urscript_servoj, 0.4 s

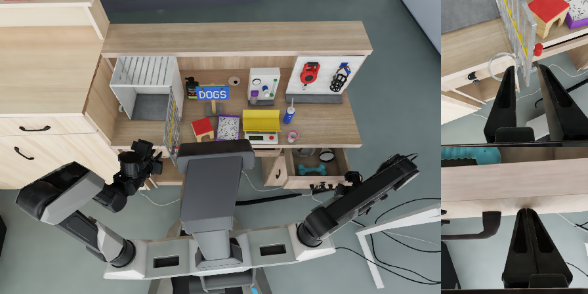R joints -65 164 -31 -75 43 -45, 191 -570 -68, 69 -7 -72, -13 -99 -3, 0. L joints -34 93 -8 -61 14 3, 287 181 232, 82 -30 -49, -38 -92 -7, 21. Camera -109 -16 997, 46 -3 -89, -10 -100 -2
servoj([-1.1400, 2.8617, -0.5371, -1.3093, 0.7525, -0.7880]) # right
rq_move(255) # right
servoj([-0.5931, 1.6268, -0.1468, -1.0696, 0.2453, 0.0439]) # left
rq_move(204) # left

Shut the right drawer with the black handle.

servoj([-0.9762, 2.8214, -0.6455, -1.2906, 0.6791, -0.6503]) # right
rq_move(202) # left
